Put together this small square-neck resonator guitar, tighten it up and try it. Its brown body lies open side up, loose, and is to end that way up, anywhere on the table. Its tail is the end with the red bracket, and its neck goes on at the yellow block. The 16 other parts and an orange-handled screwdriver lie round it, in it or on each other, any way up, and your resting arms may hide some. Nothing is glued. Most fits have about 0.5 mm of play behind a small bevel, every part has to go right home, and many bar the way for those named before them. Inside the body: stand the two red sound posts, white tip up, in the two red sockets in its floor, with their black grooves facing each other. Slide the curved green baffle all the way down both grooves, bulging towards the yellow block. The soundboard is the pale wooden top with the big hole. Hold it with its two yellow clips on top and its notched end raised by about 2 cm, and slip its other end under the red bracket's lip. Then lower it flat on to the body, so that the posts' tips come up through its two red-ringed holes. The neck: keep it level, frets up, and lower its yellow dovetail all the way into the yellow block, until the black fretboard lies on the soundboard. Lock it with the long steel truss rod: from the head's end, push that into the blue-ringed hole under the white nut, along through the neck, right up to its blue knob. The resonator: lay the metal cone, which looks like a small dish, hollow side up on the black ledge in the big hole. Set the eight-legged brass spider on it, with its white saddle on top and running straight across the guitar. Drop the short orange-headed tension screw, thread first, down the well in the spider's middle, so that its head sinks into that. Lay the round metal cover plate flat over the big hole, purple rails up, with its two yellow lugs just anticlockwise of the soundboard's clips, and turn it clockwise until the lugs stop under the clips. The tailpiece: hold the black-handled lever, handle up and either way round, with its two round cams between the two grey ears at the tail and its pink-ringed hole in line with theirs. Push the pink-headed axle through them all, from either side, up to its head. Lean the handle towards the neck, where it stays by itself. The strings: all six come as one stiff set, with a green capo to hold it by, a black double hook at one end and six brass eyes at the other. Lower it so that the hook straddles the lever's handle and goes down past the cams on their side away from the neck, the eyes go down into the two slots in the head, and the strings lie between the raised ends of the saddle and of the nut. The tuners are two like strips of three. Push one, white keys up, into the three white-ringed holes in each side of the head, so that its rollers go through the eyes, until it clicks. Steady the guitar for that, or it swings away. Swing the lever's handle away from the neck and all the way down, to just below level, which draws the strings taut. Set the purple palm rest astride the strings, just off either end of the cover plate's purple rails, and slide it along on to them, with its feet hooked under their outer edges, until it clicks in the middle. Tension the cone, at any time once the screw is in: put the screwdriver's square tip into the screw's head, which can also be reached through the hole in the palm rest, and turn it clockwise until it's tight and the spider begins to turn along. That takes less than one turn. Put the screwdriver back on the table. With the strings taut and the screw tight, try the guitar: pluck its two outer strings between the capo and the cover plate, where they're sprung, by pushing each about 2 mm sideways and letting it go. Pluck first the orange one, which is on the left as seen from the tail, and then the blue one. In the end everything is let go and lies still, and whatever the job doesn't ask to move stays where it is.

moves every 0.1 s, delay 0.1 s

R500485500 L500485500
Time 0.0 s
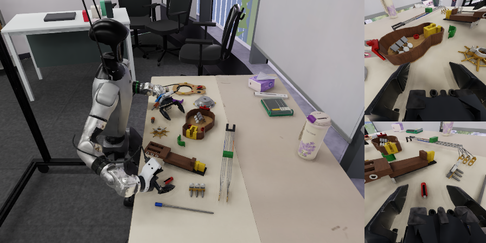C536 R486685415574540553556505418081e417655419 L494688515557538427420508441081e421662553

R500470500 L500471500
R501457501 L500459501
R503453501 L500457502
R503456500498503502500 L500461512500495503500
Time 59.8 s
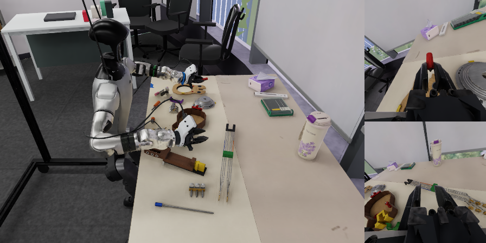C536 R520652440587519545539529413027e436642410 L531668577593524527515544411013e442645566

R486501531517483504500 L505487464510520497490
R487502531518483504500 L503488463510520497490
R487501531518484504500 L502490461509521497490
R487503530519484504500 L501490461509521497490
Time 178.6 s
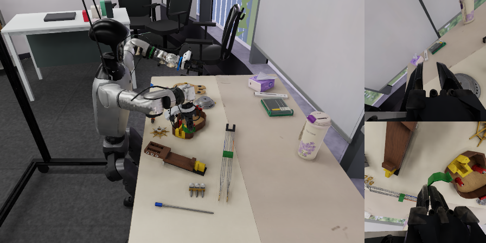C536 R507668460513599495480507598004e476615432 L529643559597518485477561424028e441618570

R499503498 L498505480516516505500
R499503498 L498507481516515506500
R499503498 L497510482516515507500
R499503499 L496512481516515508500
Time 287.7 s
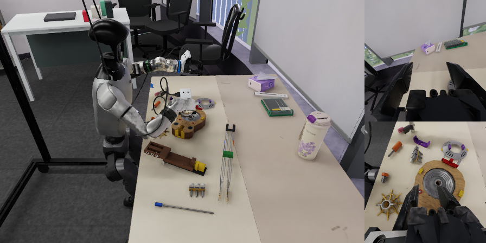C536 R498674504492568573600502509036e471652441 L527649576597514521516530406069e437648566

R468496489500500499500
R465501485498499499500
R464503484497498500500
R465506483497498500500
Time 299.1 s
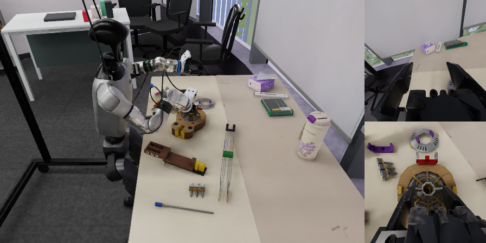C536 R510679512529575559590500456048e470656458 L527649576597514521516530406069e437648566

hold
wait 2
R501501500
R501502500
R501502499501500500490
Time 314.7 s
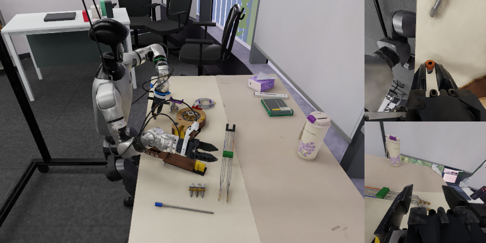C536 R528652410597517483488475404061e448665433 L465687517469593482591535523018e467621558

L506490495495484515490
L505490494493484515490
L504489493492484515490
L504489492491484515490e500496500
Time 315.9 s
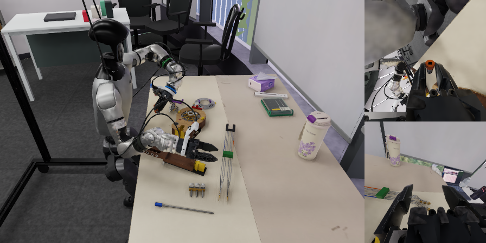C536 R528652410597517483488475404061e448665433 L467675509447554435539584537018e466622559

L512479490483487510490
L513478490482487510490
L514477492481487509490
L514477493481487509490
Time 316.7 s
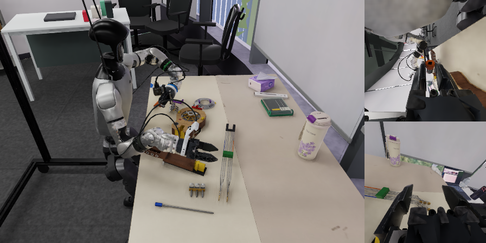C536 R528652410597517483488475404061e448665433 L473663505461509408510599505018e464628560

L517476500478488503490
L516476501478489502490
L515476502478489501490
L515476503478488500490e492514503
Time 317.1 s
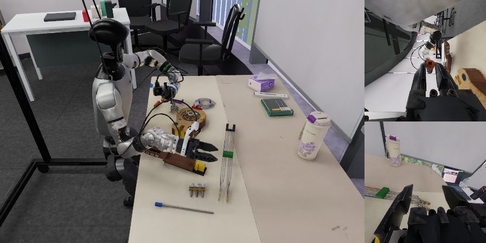C536 R528652410597517483488475404061e448665433 L478656505474484405505598482018e462631561

L515476505478488499490e491515503
L515475506478488497490
L515474508478488495490
L514476509478487495490
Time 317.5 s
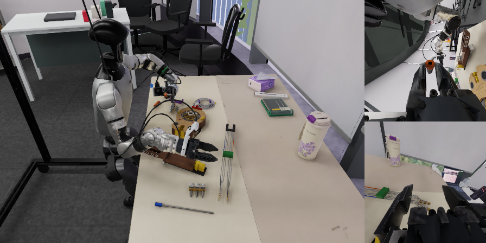C536 R528652410597517483488475404061e448665433 L481650507487461409509591460018e458637562

L514476510479487494490
L514475511481487492490
L512476512482486493490
L511477513482485493490
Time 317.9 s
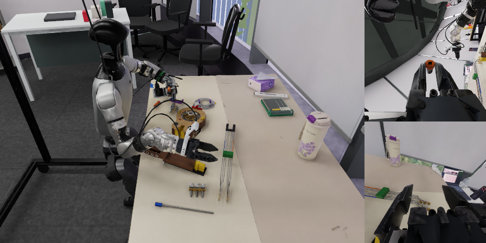C536 R528652410597517483488475404061e448665433 L485644510498442419520579442018e453645562

L511477513481484493490
L511478513481484493490
L511478514482484494490
L511479516482483495490e488518493
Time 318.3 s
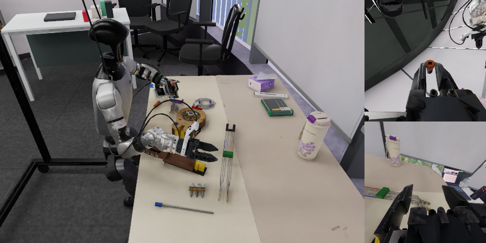C536 R528652410597517483488475404061e448665433 L488638514508426433536565433018e449649561

L511480517482482497490e486520492
L511479519483482497490
L512479520484482498490
L512481520484482499490
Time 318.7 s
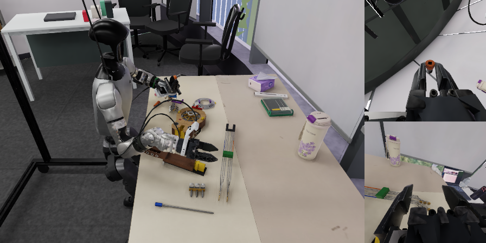C536 R528652410597517483488475404061e448665433 L492633519519415451551551431018e445655559

L513484522483482502490
L513485523484483503490e488517487
L514488524484483505490e488518486
L513489525484484506490
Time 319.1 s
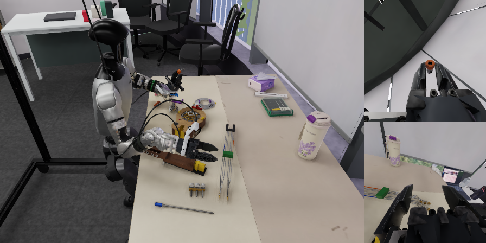C536 R528652410597517483488475404061e448665433 L497630526531409473562541434018e442659556

L513491525485485508490
L514494525484486510490
L514498524484488511490
L514500524484489512490
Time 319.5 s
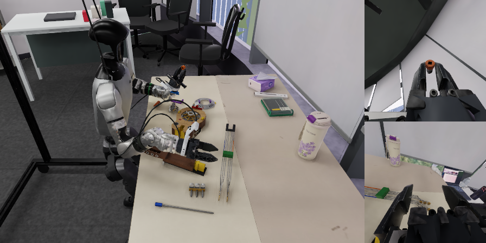C536 R528652410597517483488475404061e448665433 L503628534545411495569538438018e438664552

L514505522484492514490
L514508521484493515490
L513511518484495515490
L513512516484496515490
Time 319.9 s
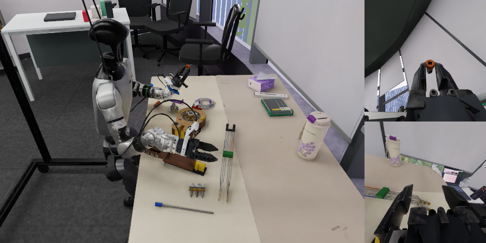C536 R528652410597517483488475404061e448665433 L508632541560422515568540438018e436666548

L512515512484498516490
L512517509484500517490
L511520505484502517490
L510520502485503516490
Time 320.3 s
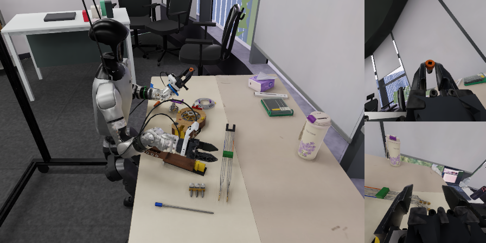C536 R528652410597517483488475404061e448665433 L513638544574440529560541432018e433668545

L509522499485504516490
L509522497485505516490
L507522491485508516490
L505522485486509516490
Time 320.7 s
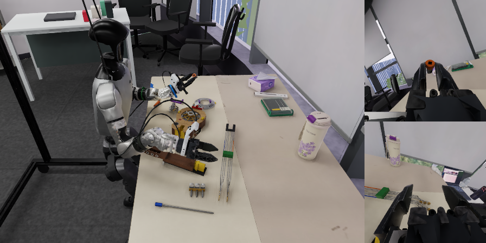C536 R528652410597517483488475404061e448665433 L516647544586462534548539422018e432669542

L503522481486511515490
L503522478486512515490
L502521477486512514490
L501521475486512514490
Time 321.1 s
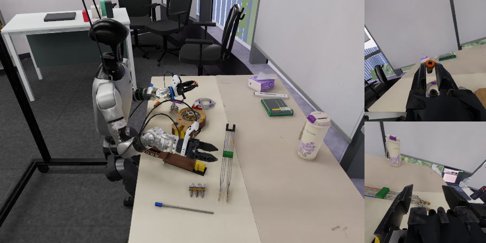C536 R528652410597517483488475404061e448665433 L518656538595484528532534411018e430670540

L498519471486514514490
L495516467487516513490
L491513463487517512490e493502491
L489512461487517511490e493503490
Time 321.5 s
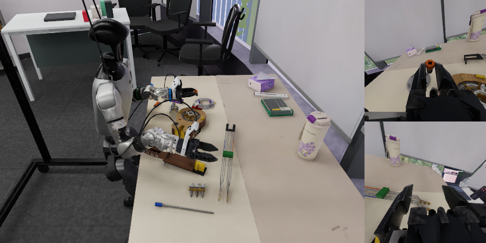C536 R528652410597517483488475404061e448665433 L517663529599504513512523403018e429671538

L489509463488516510490
L491507467490515508490
L492505471491513507490
L494503480494508504490
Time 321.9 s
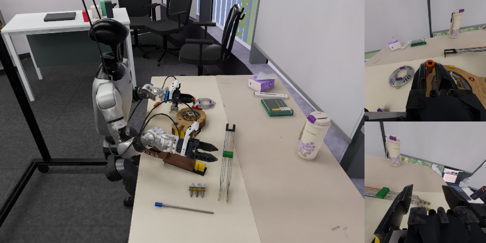C536 R528652410597517483488475404061e448665433 L514666519599516496494512401018e428671536

L495501483495507503490
L495501484495506503490
L495501484495507503490
L495499485495506502490
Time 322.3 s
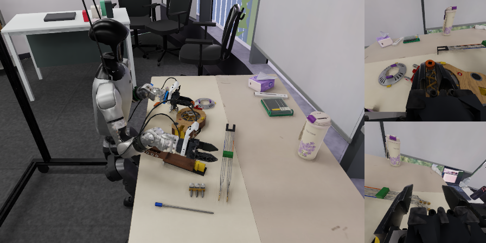C536 R528652410597517483488475404061e448665433 L513668515597521489488507401018e428671536

L496499486496506502490
L496498487496505501490
L496499487496505501490
L497497488496504501490
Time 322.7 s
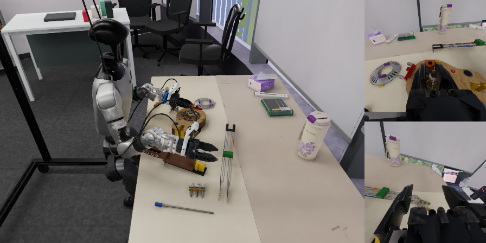C536 R528652410597517483488475404061e448665433 L512669512596523484483504402018e428671535

L497497491497503500490
L498497493498502500490
L499495495
L499495495
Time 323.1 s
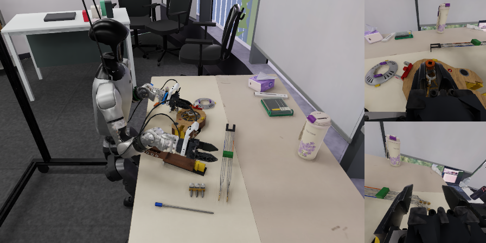C536 R528652410597517483488475404061e448665433 L511670511595525483482502402018e428671535

L498495495
L499496496
L499498497
hold
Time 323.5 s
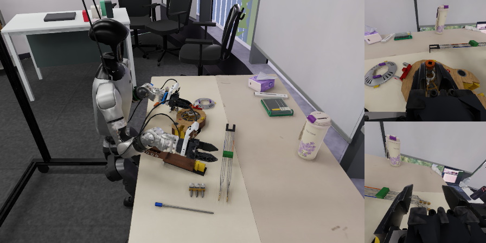C536 R528652410597517483488475404061e448665433 L511669510595524481481501402018e428671535

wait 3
L500505500500500501490
L499509501501500503490
L499513501501500504490
L499511501501500503490
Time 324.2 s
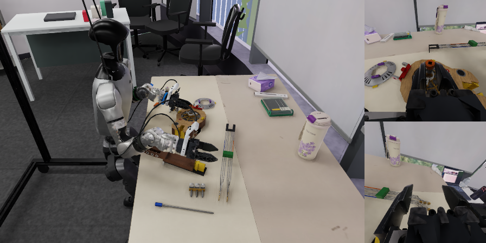C536 R528652410597517483488475404061e448665433 L511670509595524481480501402018e428671535

L500511501
L500509501
L500511501
L500511501
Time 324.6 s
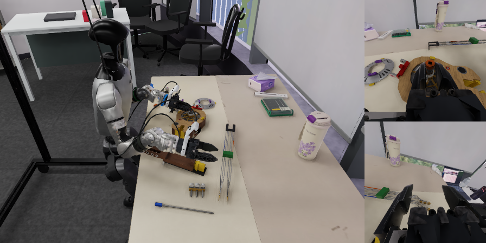C536 R528652410597517483488475404061e448665433 L511673509595526480480499402018e427671535

L500508502
L500505502
L500503502
L500503502
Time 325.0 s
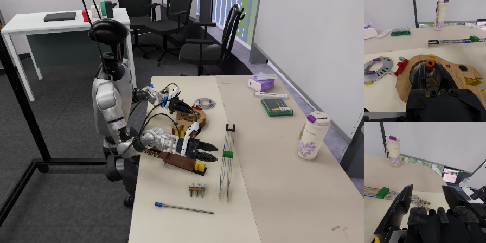C536 R528652410597517483488475404061e448665433 L511674509595526480480499402018e426671535

L500503502
L500503502
L500502502
hold
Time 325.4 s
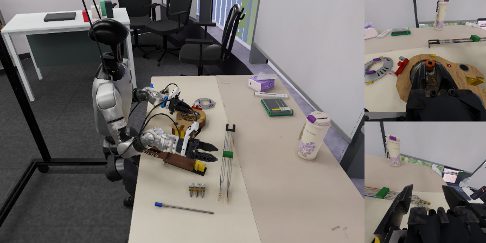C536 R528652410597517483488475404061e448665433 L511675509595526481480500402018e426671535

hold
hold
L500501501
L501502501
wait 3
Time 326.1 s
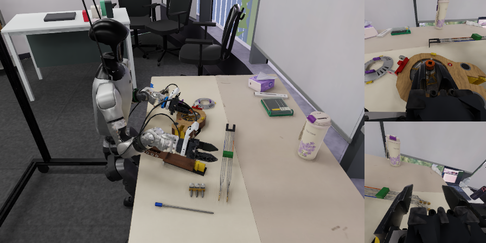C536 R528652410597517483488475404061e448665433 L511676510594527481480501402018e426671535

hold
L500500500
L500501500
L500502500
L500503500
L500504499
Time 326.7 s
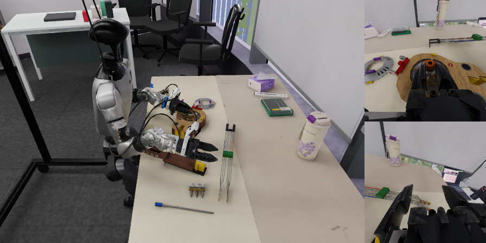C536 R528652410597517483488475404061e448665433 L511676510595526481480501402018e426671535

L499504499
L499503499
L499502499
L499502499
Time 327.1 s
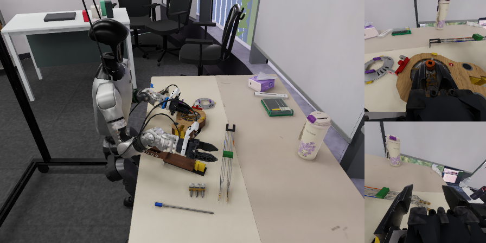C536 R528652410597517483488475404061e448665433 L511676510595526481480501402018e426671535

L499502499
L499502499
L499502499
L499502499
L499502499
L499502500
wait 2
L499500500
L499499500
L499499499
L499498499
L499498499
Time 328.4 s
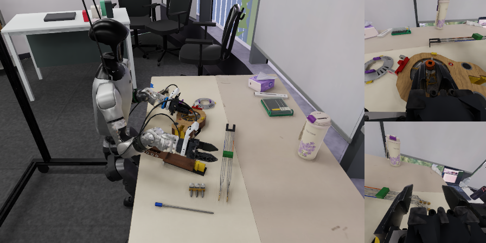C536 R528652410597517483488475404061e448665433 L511676510595526481480501402018e426671535

L500498499
L500498499
hold
hold
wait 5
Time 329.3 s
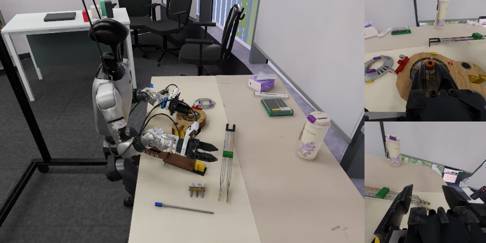C536 R528652410597517483488475404061e448665433 L511676510594527481480501402018e426671535

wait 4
L501500501
L502500501
L502502501
L502504501
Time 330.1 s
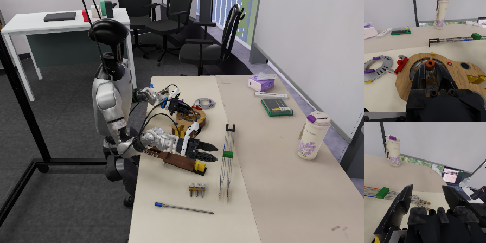C536 R528652410597517483488475404061e448665433 L511676509594527481480501402018e426671535

L501503501
hold
hold
hold
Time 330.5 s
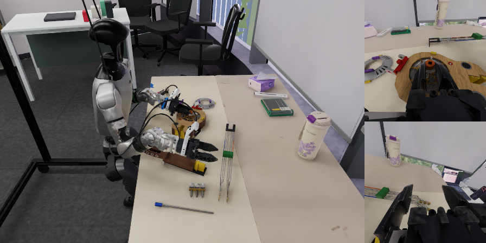C536 R528652410597517483488475404061e448665433 L511677509595526481480500402018e426671535

L501502501
L501503501
L500502501
hold
hold
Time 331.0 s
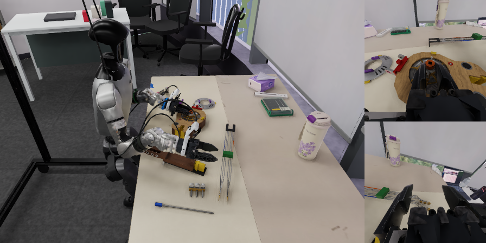C536 R528652410597517483488475404061e448665433 L511677509595526481480500402018e426671535

hold
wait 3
L500501501501500501514
L500501501501500501508
L500501501501499501505
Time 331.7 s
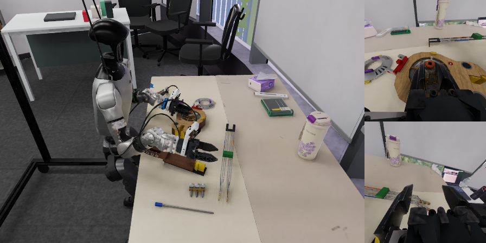C536 R528652410597517483488475404061e448665433 L511677509594526480479501402027e426671535

hold
hold
hold
hold
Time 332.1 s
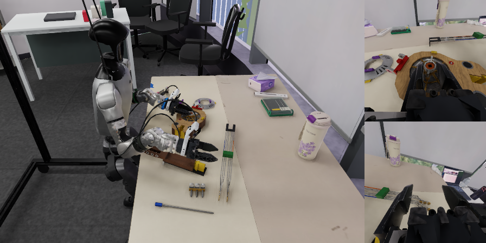C536 R528652410597517483488475404061e448665433 L511677510594527481480501402026e426671535

hold
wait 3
L493489504
L485478508499499501500
L488476522499496502500
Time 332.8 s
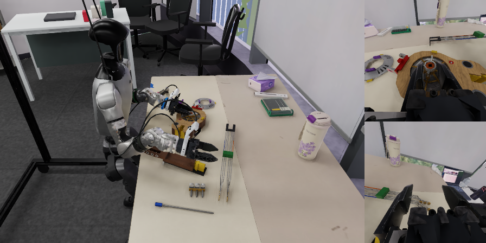C536 R528652410597517483488475404061e448665433 L509675511594528483481502402026e426671536

L495481532498494504500
L500490533499494504500
L504496534499494505500
L507502536499494506500
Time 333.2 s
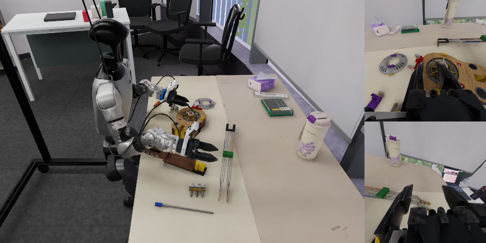C536 R528652410597517483488475404061e448665433 L508671522594533490489501401026e426671537

L509505541499493507500
L506506530499495505500
L507508530499494505500
L508509532499494505500
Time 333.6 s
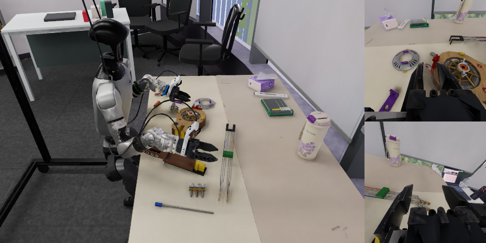C536 R528652410597517483488475404061e448665433 L510673533592540496496500400026e430670540

L510510537499493505500
L507508529498494504500
L505510523498495503500
L504510519499497502500e499496509
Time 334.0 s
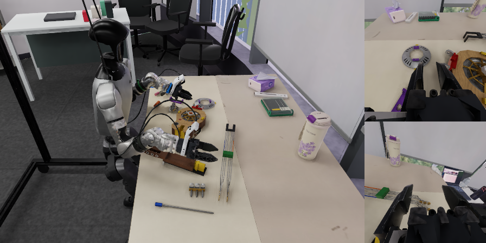C536 R528652410597517483488475404061e448665433 L513677543589546503503500400026e432669542

L504510517500497501500
L504508514500498501500
L503507511
L503505510500498500500
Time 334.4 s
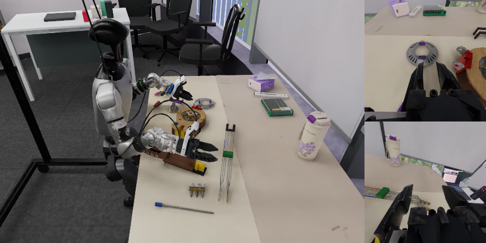C536 R528652410597517483488475404061e448665433 L513682548587549505506500400026e432669544

L503503509
L502503509500498500500
L502503509
L502503509501499500500
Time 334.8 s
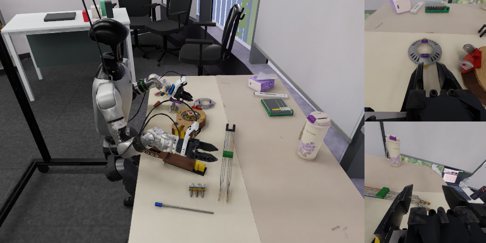C536 R528652410597517483488475404061e448665433 L514684550586550506507500400026e432668545

L503499508
L502498506
L502496503
L502496503
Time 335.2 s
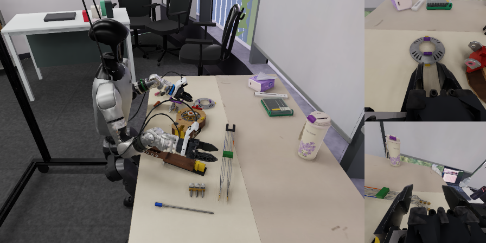C536 R528652410597517483488475404061e448665433 L514685551586551507508500400026e432668545

L502496503
L502496503
L502497502
L501498502
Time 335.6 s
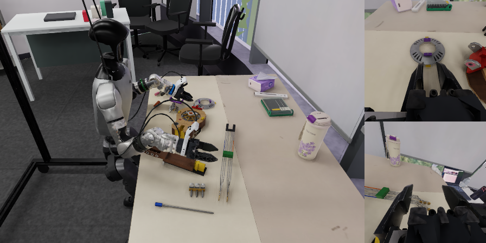C536 R528652410597517483488475404061e448665433 L514684552586550507508501400026e432668545

L501498501
L501498501
hold
hold
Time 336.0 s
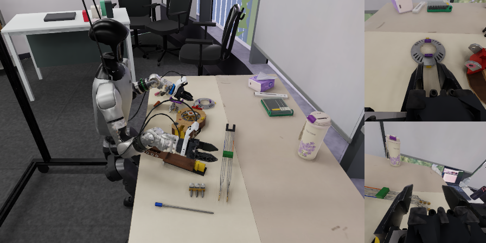C536 R528652410597517483488475404061e448665433 L514684552587549507508501400026e432668545

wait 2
L500500500499500500518
L500501500499500500518
L500501499500500500510
L500501499
